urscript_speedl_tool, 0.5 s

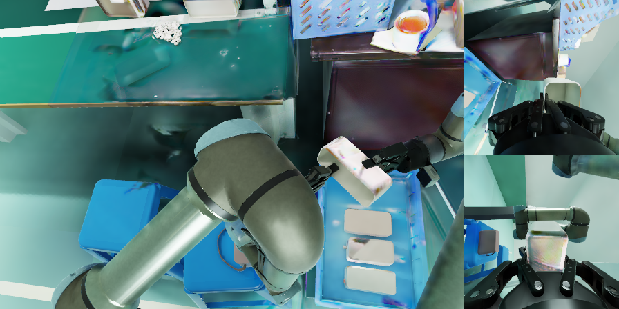R 166 802 296, -91 -23 -34, 18 -97 16, 73. L 106 830 321, 80 24 55, 19 -97 15, 4. Camera 1584, -18 89 42, 98 20 0

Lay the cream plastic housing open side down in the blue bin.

speedl(in_tool([-0.001, 0.000, 0.000, 0.00, 0.00, 0.00]), a=5) # right
rq_move(160) # right
speedl(in_tool([0.000, 0.000, 0.000, 0.00, 0.00, 0.00]), a=5) # left
rq_move(242) # left
